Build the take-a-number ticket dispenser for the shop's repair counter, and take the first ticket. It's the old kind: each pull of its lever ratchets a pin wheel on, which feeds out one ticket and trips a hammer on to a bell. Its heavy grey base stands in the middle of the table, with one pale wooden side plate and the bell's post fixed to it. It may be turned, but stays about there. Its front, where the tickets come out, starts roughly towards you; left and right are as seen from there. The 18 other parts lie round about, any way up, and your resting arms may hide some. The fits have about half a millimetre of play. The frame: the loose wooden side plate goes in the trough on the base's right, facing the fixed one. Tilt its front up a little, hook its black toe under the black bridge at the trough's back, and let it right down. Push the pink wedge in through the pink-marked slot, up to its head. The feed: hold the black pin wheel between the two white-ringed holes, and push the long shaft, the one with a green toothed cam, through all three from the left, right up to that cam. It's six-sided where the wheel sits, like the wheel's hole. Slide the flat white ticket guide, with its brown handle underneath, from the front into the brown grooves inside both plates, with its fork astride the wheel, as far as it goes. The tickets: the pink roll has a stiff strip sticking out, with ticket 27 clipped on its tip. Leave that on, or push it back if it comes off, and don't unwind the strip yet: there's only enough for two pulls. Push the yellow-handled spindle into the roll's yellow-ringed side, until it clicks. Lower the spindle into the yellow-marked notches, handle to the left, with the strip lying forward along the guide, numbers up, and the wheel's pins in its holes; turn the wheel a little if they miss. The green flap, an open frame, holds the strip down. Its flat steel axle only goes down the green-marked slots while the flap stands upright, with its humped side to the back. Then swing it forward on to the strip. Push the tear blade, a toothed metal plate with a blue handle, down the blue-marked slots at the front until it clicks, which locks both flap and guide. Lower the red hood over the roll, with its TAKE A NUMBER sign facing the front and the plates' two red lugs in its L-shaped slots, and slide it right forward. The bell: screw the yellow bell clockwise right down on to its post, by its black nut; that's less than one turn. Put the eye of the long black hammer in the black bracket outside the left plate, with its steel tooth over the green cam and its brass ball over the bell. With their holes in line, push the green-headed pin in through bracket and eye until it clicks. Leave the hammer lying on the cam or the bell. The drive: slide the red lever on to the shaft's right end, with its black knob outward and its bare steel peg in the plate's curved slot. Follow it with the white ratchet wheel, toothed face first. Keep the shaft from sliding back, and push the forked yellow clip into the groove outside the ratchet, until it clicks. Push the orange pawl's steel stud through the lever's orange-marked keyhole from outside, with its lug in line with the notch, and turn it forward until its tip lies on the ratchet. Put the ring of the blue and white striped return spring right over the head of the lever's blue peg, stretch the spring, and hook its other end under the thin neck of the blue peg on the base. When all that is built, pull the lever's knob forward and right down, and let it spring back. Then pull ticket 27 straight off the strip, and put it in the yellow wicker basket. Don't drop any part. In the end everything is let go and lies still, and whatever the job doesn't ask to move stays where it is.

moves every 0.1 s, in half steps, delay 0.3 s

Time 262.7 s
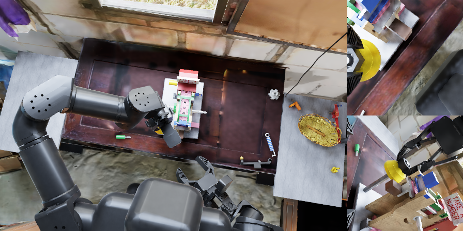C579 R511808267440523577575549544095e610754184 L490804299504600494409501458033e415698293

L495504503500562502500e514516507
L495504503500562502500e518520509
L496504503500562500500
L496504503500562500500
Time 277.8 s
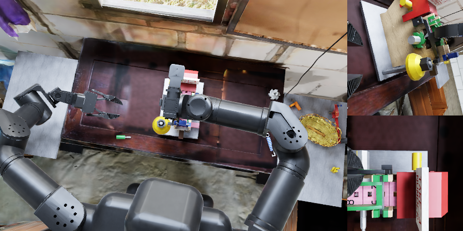C579 R503795316503598519599500487007e579716272 L447815311591540488479518404040e383738268

L464568432482486491500
L472550451486488493500e510562449
L479542457488492492500e511554453
L485524478493492493500
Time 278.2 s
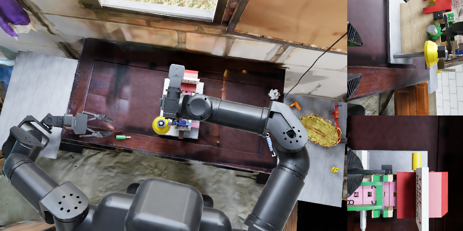C579 R503795316503598519599500487007e579716272 L438829298595530496495505400040e384752260

L494518483495496497500
L496508493
L502502498
hold
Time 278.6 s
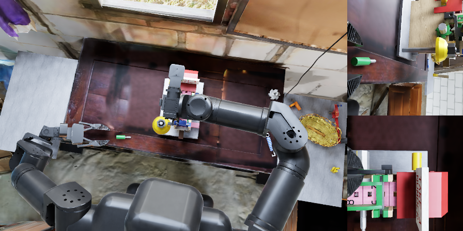C579 R503795316503598519599500487007e579716272 L435835292597526499499499400040e386760253

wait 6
L514504499
L529506500
L541506500
L541508500
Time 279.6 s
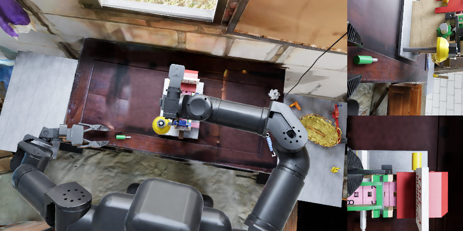C579 R503795316503598519599500487007e579716272 L435835292597526499499499400040e387761253

L538508498
L535508499
L529506500e503506495
L522506500e501506494
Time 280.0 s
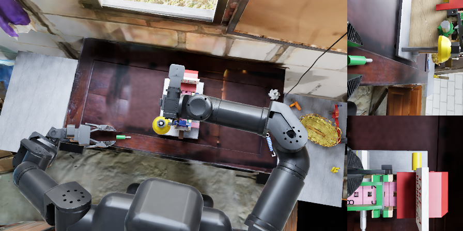C579 R503795316503598519599500487007e579716272 L443837292597526499499499400040e388761255

L511502506
L506502499
L505502497
hold
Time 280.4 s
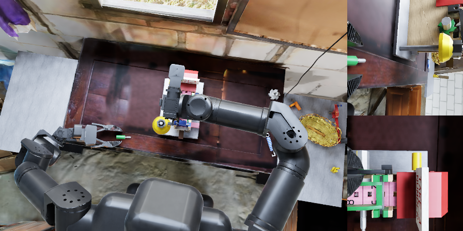C579 R503795316503598519599500487007e579716272 L447838292597526499499499400040e388761255

hold
hold
L500500500500500500460
L500500500500500498460
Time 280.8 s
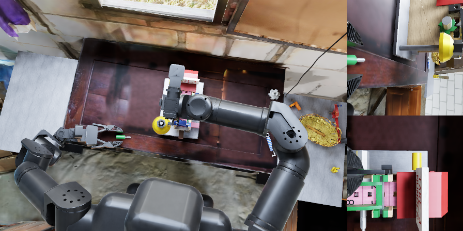C579 R503795316503598519599500487007e579716272 L448838292597526499499499400040e388761255

L500500500500500498470
L500502498500500500487
L500502498498500500487
L498502498498500500487
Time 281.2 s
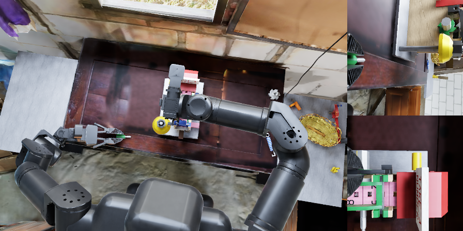C579 R503795316503598519599500487007e579716272 L448838292597525499499499400014e389762255

hold
hold
hold
hold
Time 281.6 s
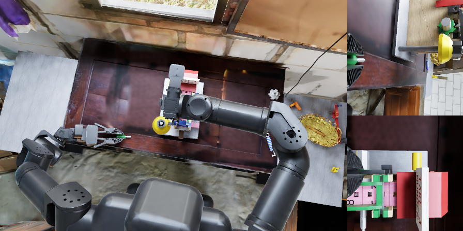C579 R503795316503598519599500487007e579716272 L448838292597525499499499400014e388762255

hold
L500490498
L500480498
L500456502
L503440505
L517430525498502498490
L537428541494504499490
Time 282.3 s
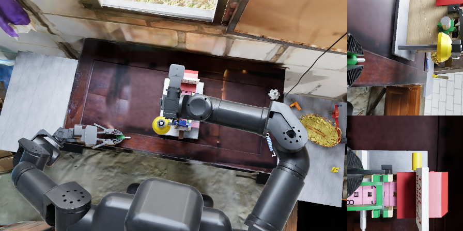C579 R503795316503598519599500487007e579716272 L448836291597526499499498400014e386758255

L565428568487506498490
L580432584481506498490e502470528
L590432592481506498490e515482536
L589430594481506498490
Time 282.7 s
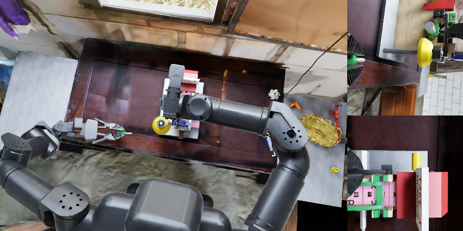C579 R503795316503598519599500487007e579716272 L452825296596527496498492400014e379746258

L588434590481508498490
L586434591483508497490
L576442582484508499490
L569448576486506501490
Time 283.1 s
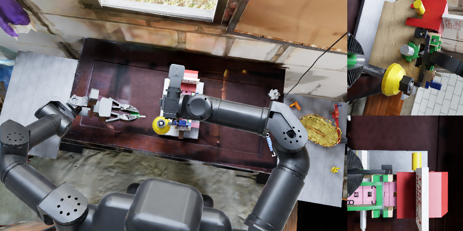C579 R503795316503598519599500487007e579716272 L468814313596526487494475403014e383742266

L556462556490504500490e544506534
L546470537496504499490e535508521
L540486516
L542494504
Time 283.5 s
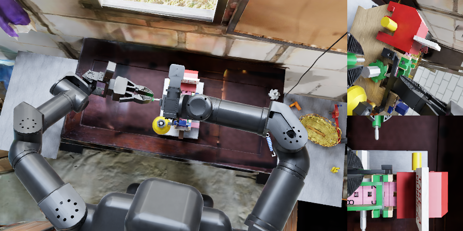C579 R503795316503598519599500487007e579716272 L484804329595524479489462408014e393741277

L535494501
L526492499
L515492501
L508494500
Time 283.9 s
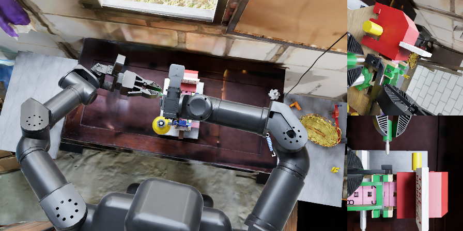C579 R503795316503598519599500487007e579716272 L490803330595524478488461409014e398742280

L505494503
L504494501
L504494501
L504494501
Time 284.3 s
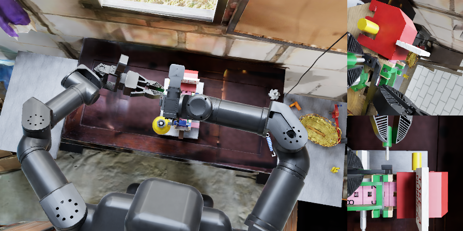C579 R503795316503598519599500487007e579716272 L492802330595523478488461409015e398742280

L503494504
L503494504
L503496504
L502496502
L502496502
L502496502
L502496502
L502496502
L502496502
L502496502
L502496502
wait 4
L504498499
L508496498498500502490
L506496499
hold
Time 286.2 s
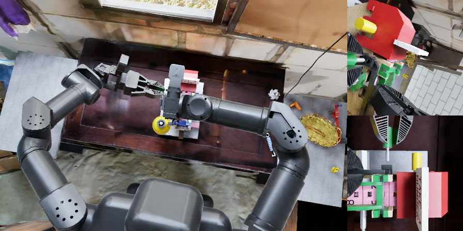C579 R503795316503598519599500487007e579716272 L492802330595523478488462408015e398742280

L504502499
L510502498
L514502497
L513500495
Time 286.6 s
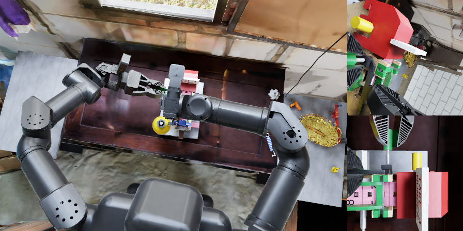C579 R503795316503598519599500487007e579716272 L494801330595524478488461409015e398741281

L518500496
L518500496
L512500500
L510502500
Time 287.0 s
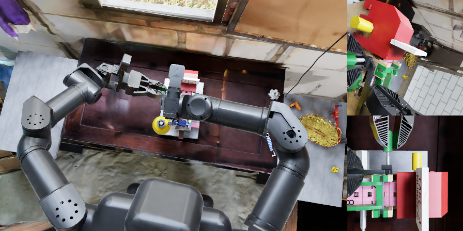C579 R503795316503598519599500487007e579716272 L495801330594524478488461409015e399741281

L508500500
L504500501
hold
hold
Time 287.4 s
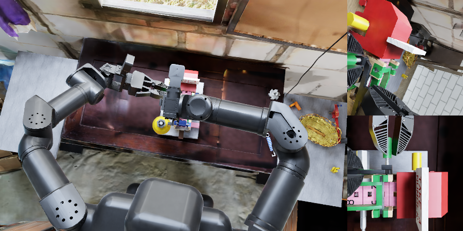C579 R503795316503598519599500487007e579716272 L497801329594524477488461409015e400742281

L506500501
L510500500
L510500500502500498490
L510500500
L510500500
